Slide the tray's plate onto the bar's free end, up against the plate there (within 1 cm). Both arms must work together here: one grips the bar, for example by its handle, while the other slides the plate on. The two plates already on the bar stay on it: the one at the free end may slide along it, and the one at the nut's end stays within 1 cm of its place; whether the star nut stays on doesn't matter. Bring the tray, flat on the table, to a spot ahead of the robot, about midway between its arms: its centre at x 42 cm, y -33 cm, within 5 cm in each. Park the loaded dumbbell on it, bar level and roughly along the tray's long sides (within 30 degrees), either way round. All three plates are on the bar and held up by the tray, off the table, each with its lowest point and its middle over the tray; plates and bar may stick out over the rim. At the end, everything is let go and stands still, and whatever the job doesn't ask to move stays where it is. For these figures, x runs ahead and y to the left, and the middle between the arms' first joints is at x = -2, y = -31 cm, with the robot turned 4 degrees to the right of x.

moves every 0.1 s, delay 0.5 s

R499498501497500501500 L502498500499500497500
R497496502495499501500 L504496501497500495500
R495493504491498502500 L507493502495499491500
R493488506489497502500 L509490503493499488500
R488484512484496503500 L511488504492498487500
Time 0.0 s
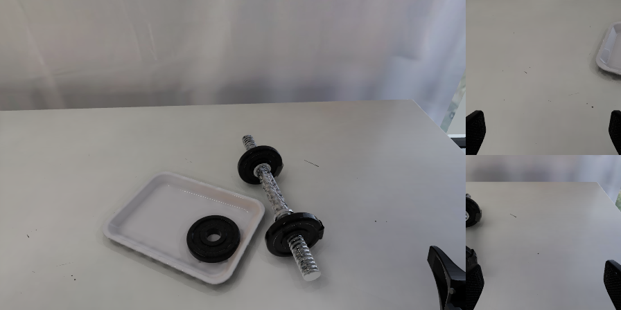C537 R566575299503526597600495498100 L415585297496545589600506501100

R485482517480496505500 L512488504492498485500
R483483523479496505500 L515488507490497483494
R482485526479495505500 L518487509487496480494
R480489529479495505500 L520487512486494480494
R478491531479494505500 L521488514485493481500
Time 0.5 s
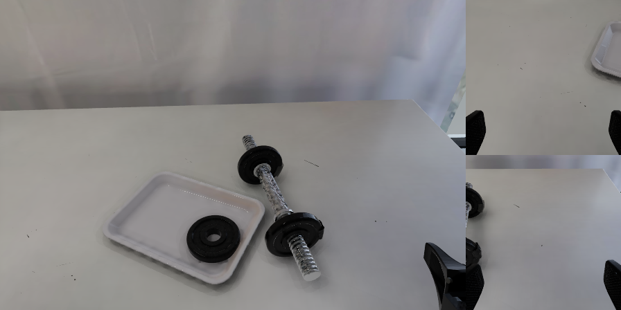C537 R565573300501537593600496501100 L416584297499551586600499502100

R477495534480494505500 L521490515485492482500
R475498535480493504500 L520492517484490485500
R481499524487495503500 L513495512489493490500
R481502524487495502500 L514497512489493491495
R479505527485494503500 L516499513488493492495
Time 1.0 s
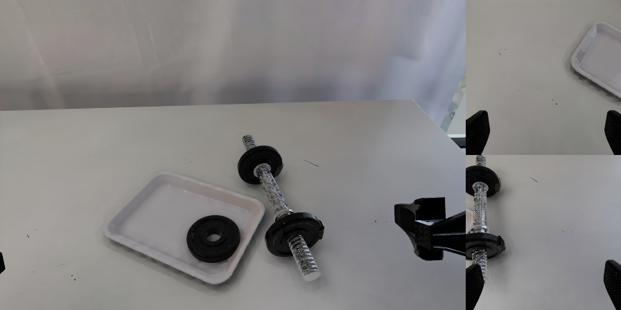C537 R558568309492563577600505507100 L423579300508564577597477510092

R481502524488495503500 L515499512490493492500
R479507525487495503500 L517500513489492493500
R476510527486494503500 L519501515488492494500
R478509525488494503500 L518501514489492494500
R477511525487494504500 L519504514489491495494
